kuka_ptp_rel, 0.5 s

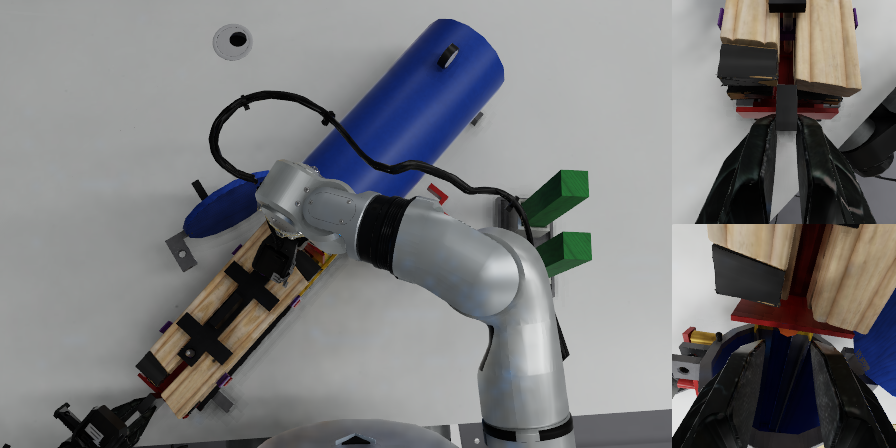R joints -105 -14 101 21 24 11 70, 284 42 128, 5 -1 -100, 54 84 2, 27. L joints 68 33 46 -39 -24 12 -66, 85 231 113, 53 -49 -69, -67 -74 0, 10. Camera 123 12 839, 23 -1 -97, -4 -100 0

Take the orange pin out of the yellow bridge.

R: GRIP(28.4)
L: PTP_REL {A1 1.28, A2 -0.18, A3 1.46, A4 1.34, A5 0.05, A6 -1.37, A7 -1.38}
L: GRIP(3.7)
